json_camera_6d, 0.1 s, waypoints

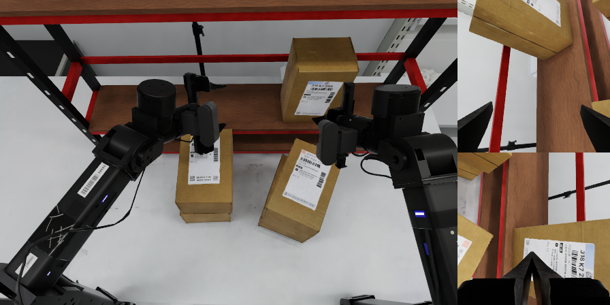R 196 -73 598, -42 -31 86, -4 -93 -36, 0. L -19 -103 614, 68 -36 64, 4 89 46, 87. Camera 795, -3 -45 -89
{"right": {"position": [0.196, -0.073, 0.598], "rotation": [-0.909, 0.181, -0.375, -0.039, -0.934, -0.356], "gripper": 0.000}, "left": {"position": [-0.019, -0.103, 0.614], "rotation": [0.733, 0.285, -0.618, 0.041, 0.888, 0.457], "gripper": 0.087}}

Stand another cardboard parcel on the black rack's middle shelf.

{"right": {"position": [0.179, -0.063, 0.604], "rotation": [-0.916, 0.143, -0.375, -0.022, -0.950, -0.310], "gripper": 0.000}, "left": {"position": [-0.035, -0.086, 0.617], "rotation": [0.716, 0.234, -0.657, 0.030, 0.931, 0.363], "gripper": 0.088}}
